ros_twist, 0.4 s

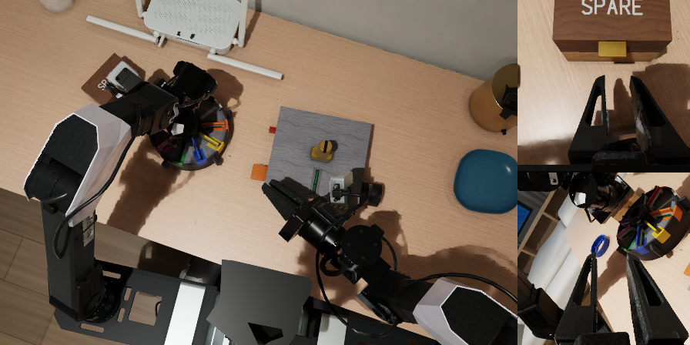R 244 30 182, 51 85 -10, 51 -39 -77, 22. L 388 334 66, 35 67 -66, 89 -45 2, 20. Camera 99 21 929, 22 5 -98, 21 -98 0

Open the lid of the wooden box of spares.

right_twist: {linear: {x: 0.000, y: 0.000, z: 0.000}, angular: {x: 0.00, y: 0.00, z: 0.00}}
right_gripper: {position: 0.022}
left_twist: {linear: {x: 0.007, y: 0.014, z: -0.025}, angular: {x: 0.02, y: -0.01, z: -0.01}}
left_gripper: {position: 0.020}
